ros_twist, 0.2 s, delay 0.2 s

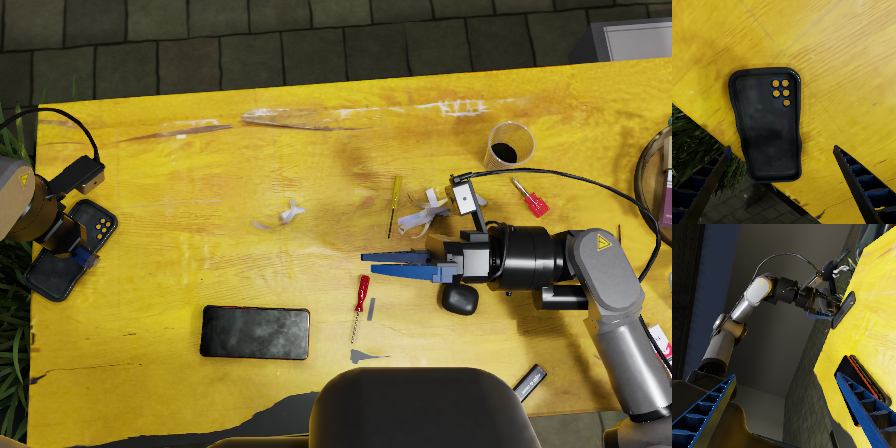R 293 -26 200, -2 100 7, 33 7 -94, 100. L 353 443 62, 0 1 -100, -56 -83 -1, 100. Camera 137 26 1005, 25 0 -97, 0 -100 0

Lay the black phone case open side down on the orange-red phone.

right_twist: {linear: {x: 0.000, y: 0.000, z: 0.000}, angular: {x: 0.00, y: 0.00, z: 0.00}}
right_gripper: {position: 0.101}
left_twist: {linear: {x: 0.001, y: 0.004, z: 0.002}, angular: {x: 0.01, y: 0.00, z: 0.01}}
left_gripper: {position: 0.101}
